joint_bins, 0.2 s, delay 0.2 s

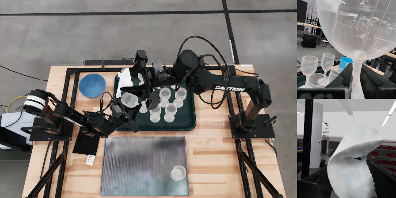R joints -4 103 105 14 -20 2, -11 84 537, -26 93 26, 97 25 7, 39. L joints -11 98 30 77 -47 -7, 49 53 230, 59 -80 10, -80 -56 23, 8. Camera -302 4 1047, 42 1 -91, -1 -100 -1

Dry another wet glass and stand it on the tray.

128 128 128 128 128 128 112 153 142 113 117 146 120 0
